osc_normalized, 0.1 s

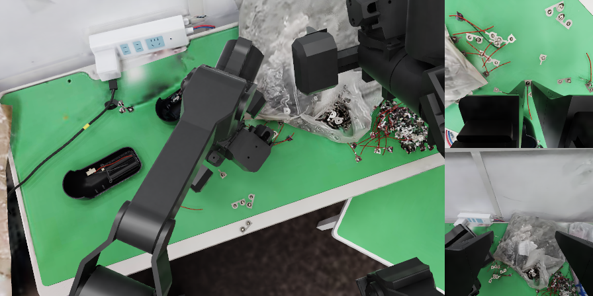R 355 -230 296, 78 -1 -62, -1 -100 0, 86. L 321 -50 50, 1 0 -100, -58 81 -1, 7. Camera 141 2 767, 23 -8 -97, -32 -95 0

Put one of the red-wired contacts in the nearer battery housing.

[0.000, 0.000, 0.000, 0.000, 0.000, 0.000, -1.00, 0.050, 0.143, 0.018, -0.003, 0.001, 0.198, 0.95]
